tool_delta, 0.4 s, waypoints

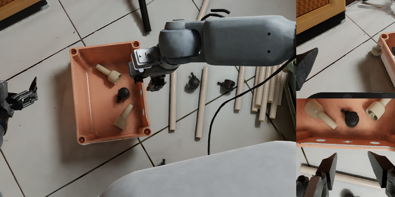R -5 1072 265, -25 96 -7, -23 1 97, 48. L -351 956 253, 6 57 82, 100 2 -9, 101. Camera 1209, 0 98 20, 100 0 0

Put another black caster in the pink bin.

R338470460485503548509
